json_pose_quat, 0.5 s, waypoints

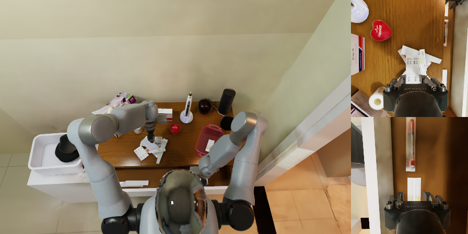R 255 -173 -140, 0 0 -100, 100 -4 0, 51. L 447 121 101, 0 0 -100, -100 1 0, 36. Camera -100 25 1240, 52 -3 -85, -5 -100 1
{"right": {"position": [0.255, -0.173, -0.140], "rotation": [0.001, -0.720, -0.694, 0.002], "gripper": 0.051}, "left": {"position": [0.447, 0.121, 0.101], "rotation": [0.000, 0.702, -0.712, 0.000], "gripper": 0.036}}

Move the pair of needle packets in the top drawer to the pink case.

{"right": {"position": [0.257, -0.174, -0.141], "rotation": [0.002, -0.722, -0.692, 0.000], "gripper": 0.035}, "left": {"position": [0.450, 0.040, 0.119], "rotation": [0.040, 0.681, -0.729, 0.049], "gripper": 0.029}}
